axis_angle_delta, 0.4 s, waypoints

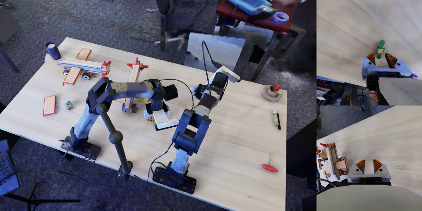R 422 -239 135, 51 36 -78, -1 -90 -43, 35. L 279 -62 37, 2 1 -100, -54 84 0, 50. Camera -246 -248 1037, 51 17 -85, 32 -95 0

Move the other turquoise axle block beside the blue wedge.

right position: 0.0 0.0 0.0; gripper: 3.5
left position: -2.1 6.3 9.9; rotation: -0.15 -0.06 0.99 20.0; gripper: 5.2
